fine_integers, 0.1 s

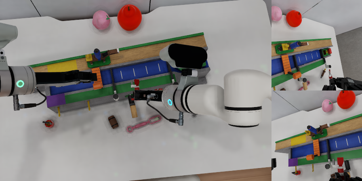R 338 19 215, 30 47 -83, 2 -87 -49, 11. L 369 133 305, 14 -74 -66, -14 -67 73, 20. Camera 165 48 932, 25 -3 -97, -12 -99 0
33836,1862,21475,-25992,754,-4002,1107,36864,13316,30455,22943,-859,2322,1999

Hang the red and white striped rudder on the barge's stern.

34339,3009,23440,-25388,570,-4435,0,37233,11336,31523,22326,-603,1971,1962
